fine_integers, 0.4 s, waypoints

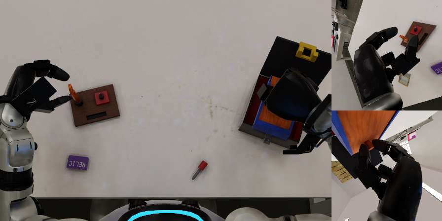R 302 -263 129, 57 -26 -78, 38 92 -3, 13, tips 6 76 128, 5 96 125, -40 44 61. L 323 201 136, 17 -79 -59, -98 -20 0, 38, tips -4 -63 132, -4 -106 134, -41 -42 56. Camera 0 -15 874, 34 0 -94, -2 -100 -1
30208,-26308,12909,4717,24350,-2098,1299,600,7578,12842,457,9646,12489,-4016,4431,6091,32324,20062,13588,18439,-15074,9448,3770,-388,-6303,13159,-422,-10635,13407,-4081,-4186,5577

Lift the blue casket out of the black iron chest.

30188,-19631,13894,5292,23992,-2011,0,598,7572,12844,453,9661,12494,-4016,4431,6090,30761,16978,16658,18028,-15688,8825,7875,-607,-5184,13248,-688,-11723,13530,-4081,-4186,5577
